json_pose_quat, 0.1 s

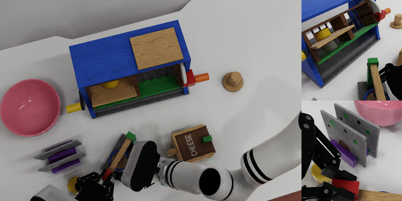R 317 97 35, 40 52 -76, 79 -61 1, 57. L 286 137 98, 52 -56 -64, -73 -68 0, 12. Camera 179 64 947, 28 -9 -96, -30 -95 0
{"right": {"position": [0.317, 0.097, 0.035], "rotation": [0.151, -0.840, -0.415, -0.315], "gripper": 0.057}, "left": {"position": [0.286, 0.137, 0.098], "rotation": [0.167, 0.830, -0.364, 0.388], "gripper": 0.012}}

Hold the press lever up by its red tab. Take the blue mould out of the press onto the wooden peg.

{"right": {"position": [0.316, 0.100, 0.034], "rotation": [0.158, -0.838, -0.417, -0.313], "gripper": 0.038}, "left": {"position": [0.286, 0.137, 0.099], "rotation": [0.167, 0.831, -0.363, 0.387], "gripper": 0.007}}
